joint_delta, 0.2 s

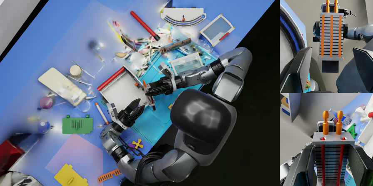R joints -12 -55 52 -29 85 -21 18, 217 -25 151, 63 77 6, 48 -32 -82, 38. L joints -40 37 -28 24 -57 45 -89, 211 25 130, -21 -95 24, -50 32 80, 54. Camera 130 154 1206, 10 -15 -98, -84 -55 0

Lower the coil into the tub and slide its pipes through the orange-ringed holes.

R500500500500500500500462 L481493476525496479487500
